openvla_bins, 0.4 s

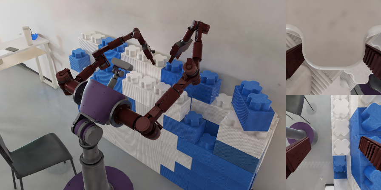R 215 -248 1735, -32 60 74, 64 -44 63, 78. L 85 -288 2109, 47 71 53, 9 56 -82, 80. Base. Camera 2030, 0 -83 -56

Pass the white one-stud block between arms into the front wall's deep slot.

128 128 128 128 128 128 217 128 128 128 128 128 128 46 128 128 128
